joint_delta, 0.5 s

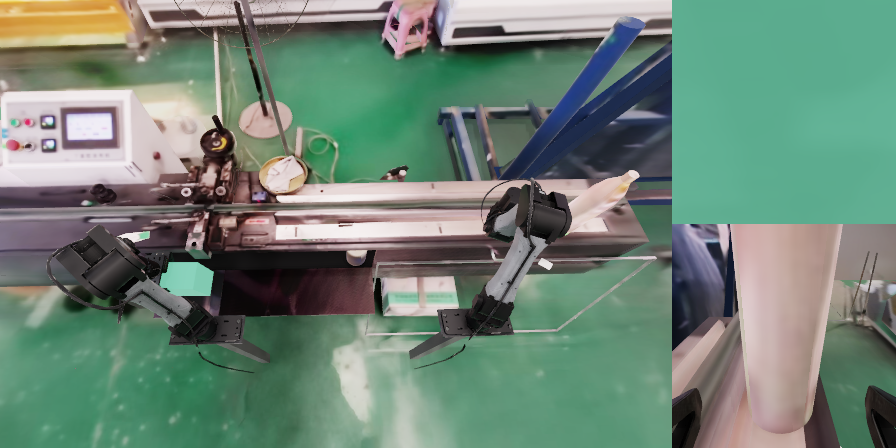R joints -22 125 45 73 68 7, 321 -699 97, 0 -100 -5, -100 0 0, 98. L joints 50 101 44 -34 8 -39, 181 576 -20, 11 -10 -99, 99 -1 11, 91. Camera -179 20 957, 49 -1 -87, -3 -100 0

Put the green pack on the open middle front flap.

R500500500500500500501 L498568472539477499459
